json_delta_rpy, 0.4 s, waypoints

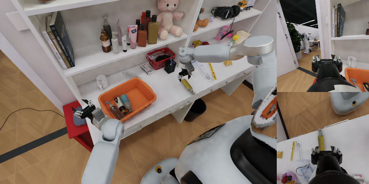R 497 -484 96, -5 -27 -96, 33 90 -27, 67. L 614 322 266, 93 33 -18, 33 -94 -7, 68. Camera 86 246 895, 51 -33 -79, -55 -84 0

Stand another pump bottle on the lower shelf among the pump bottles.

{"right": {"position": {"x": -10.5, "y": -15.4, "z": -4.0}, "rotation": {"roll": -6.9, "pitch": 5.1, "yaw": 4.7}, "grip": 0.67}, "left": {"position": {"x": 0.0, "y": 0.0, "z": -0.1}}}
